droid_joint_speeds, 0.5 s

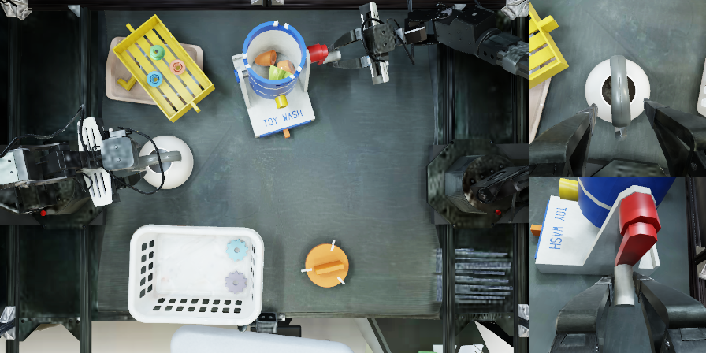R joints -64 12 34 82 55 -142, 268 -131 107, -10 86 -50, 95 24 22, 17. L joints 14 -46 57 -1 49 2, 51 258 151, 10 -49 -86, -98 -20 0, 46. Camera 8 16 870, 1 -1 -100, 0 -100 1

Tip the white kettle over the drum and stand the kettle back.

[0.00, 0.00, 0.00, 0.00, 0.00, 0.00, 1.00, -0.01, 0.23, 0.09, 0.00, -0.32, 0.00, 0.20]
